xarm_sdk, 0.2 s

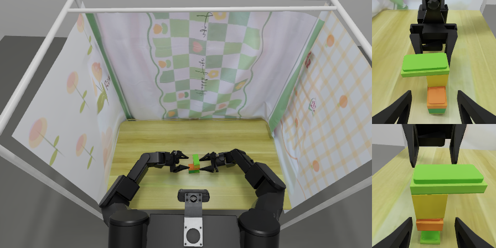R 422 -45 68, -11 96 -25, 99 12 2, 51. L 412 33 115, 11 -89 -44, -99 -11 -2, 55. Camera -99 4 1249, 56 3 -83, 2 -100 -2
right.set_servo_cartesian([422.0, -45.0, 67.8, 175.9, -75.7, 100.7])
right.set_gripper_position(431)
left.set_servo_cartesian([411.7, 32.9, 114.9, -177.8, -64.1, -85.7])
left.set_gripper_position(466)

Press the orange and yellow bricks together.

right.set_servo_cartesian([417.9, -43.9, 59.7, 180.2, -75.5, 96.2])
right.set_gripper_position(446)
left.set_servo_cartesian([410.8, 25.3, 103.6, -179.9, -65.2, -83.6])
left.set_gripper_position(462)
